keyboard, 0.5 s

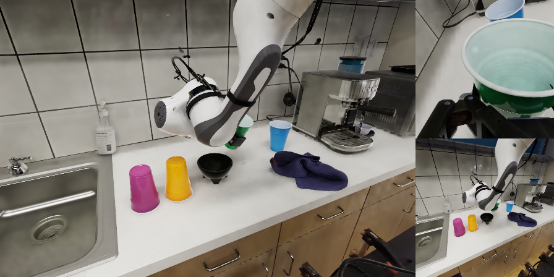R 104 320 719, 66 43 62, 52 34 -78, 73. Camera 451, 0 43 90, 100 1 0

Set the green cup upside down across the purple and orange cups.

> a52 r32 s37 i13 q14 j7
